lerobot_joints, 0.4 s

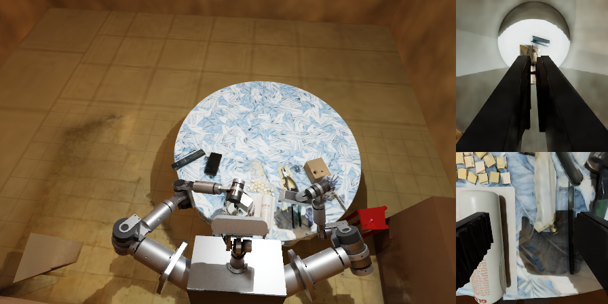R joints 141 -81 -79 -120 22 136 37, 318 -261 114, 22 11 -97, -12 -98 -14, 71. L joints -2 101 -31 -79 -63 108 -66, 273 0 128, -1 -1 -100, -58 -81 2, 5. Camera -123 20 1351, 51 3 -86, 6 -100 -1
{"right_j1.pos": 141.1, "right_j2.pos": -81.1, "right_j3.pos": -79.2, "right_j4.pos": -119.6, "right_j5.pos": 22.3, "right_j6.pos": 135.5, "right_j7.pos": 37.3, "right_grip.pos": 98, "left_j1.pos": -1.6, "left_j2.pos": 100.6, "left_j3.pos": -31.1, "left_j4.pos": -79.0, "left_j5.pos": -62.8, "left_j6.pos": 108.0, "left_j7.pos": -65.9, "left_grip.pos": 7}

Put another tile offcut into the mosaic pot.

{"right_j1.pos": 141.8, "right_j2.pos": -81.2, "right_j3.pos": -79.4, "right_j4.pos": -119.0, "right_j5.pos": 22.2, "right_j6.pos": 136.0, "right_j7.pos": 37.3, "right_grip.pos": 97, "left_j1.pos": 4.2, "left_j2.pos": 100.4, "left_j3.pos": -26.5, "left_j4.pos": -76.9, "left_j5.pos": -58.2, "left_j6.pos": 101.6, "left_j7.pos": -63.8, "left_grip.pos": 1}
